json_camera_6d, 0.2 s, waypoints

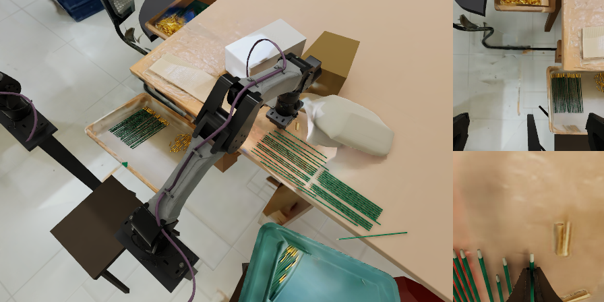R 169 -81 904, 2 46 89, 64 -69 34, 2. L -490 -461 763, 32 8 94, 77 55 -31, 90. Camera 785, 0 -46 -89
{"right": {"position": [0.169, -0.081, 0.904], "rotation": [-0.766, -0.565, 0.306, 0.643, -0.686, 0.341], "gripper": 0.002}, "left": {"position": [-0.490, -0.461, 0.763], "rotation": [0.547, -0.828, -0.118, 0.774, 0.555, -0.306], "gripper": 0.090}}

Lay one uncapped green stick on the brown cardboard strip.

{"right": {"position": [0.173, -0.094, 0.888], "rotation": [-0.762, -0.571, 0.305, 0.646, -0.699, 0.306], "gripper": 0.000}, "left": {"position": [-0.489, -0.461, 0.763], "rotation": [0.547, -0.828, -0.118, 0.774, 0.555, -0.306], "gripper": 0.090}}
